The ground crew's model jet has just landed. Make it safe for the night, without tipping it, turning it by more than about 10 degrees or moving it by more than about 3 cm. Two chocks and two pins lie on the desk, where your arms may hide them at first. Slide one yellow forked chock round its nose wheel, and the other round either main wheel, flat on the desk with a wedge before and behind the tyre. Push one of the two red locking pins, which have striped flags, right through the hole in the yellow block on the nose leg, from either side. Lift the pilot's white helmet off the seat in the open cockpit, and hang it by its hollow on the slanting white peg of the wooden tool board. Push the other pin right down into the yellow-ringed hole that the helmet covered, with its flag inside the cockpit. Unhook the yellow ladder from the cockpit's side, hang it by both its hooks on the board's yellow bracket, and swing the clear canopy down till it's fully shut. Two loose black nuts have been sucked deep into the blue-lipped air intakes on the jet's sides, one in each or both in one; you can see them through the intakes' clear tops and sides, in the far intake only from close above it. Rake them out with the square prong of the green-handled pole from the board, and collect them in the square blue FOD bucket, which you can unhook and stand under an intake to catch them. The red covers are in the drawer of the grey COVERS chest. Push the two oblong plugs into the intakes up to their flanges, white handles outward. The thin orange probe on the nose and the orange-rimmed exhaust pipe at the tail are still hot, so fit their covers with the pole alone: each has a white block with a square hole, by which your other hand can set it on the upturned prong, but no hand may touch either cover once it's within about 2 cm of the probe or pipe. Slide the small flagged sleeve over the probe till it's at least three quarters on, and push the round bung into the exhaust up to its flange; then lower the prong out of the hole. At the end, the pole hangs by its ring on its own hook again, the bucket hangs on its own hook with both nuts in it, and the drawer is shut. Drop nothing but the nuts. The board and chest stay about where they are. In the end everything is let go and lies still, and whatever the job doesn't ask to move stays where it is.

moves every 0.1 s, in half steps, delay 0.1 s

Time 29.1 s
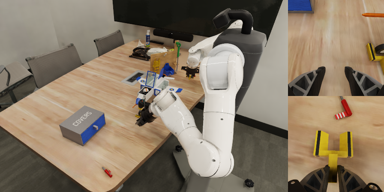C534 R588674568508588547595507469011e648574542 L492671438451578540554491584030e551619341

R499498494501486502490 L483494464
R499500494501488502490 L481496460501502502500
R493498492500480504490 L477496446
R497500490500476504490 L468496433501502502500
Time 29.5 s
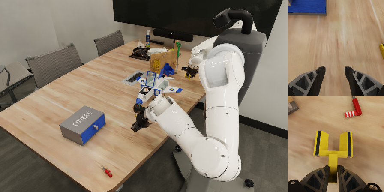C534 R586674567501588547598510480011e651573540 L487670430452577542555489583030e550609333

R499500494502486503490 L483500461
R499500491501486502490 L485502455
R494500490500478504490 L479498442501504502500
R497502488500476504490 L471500429
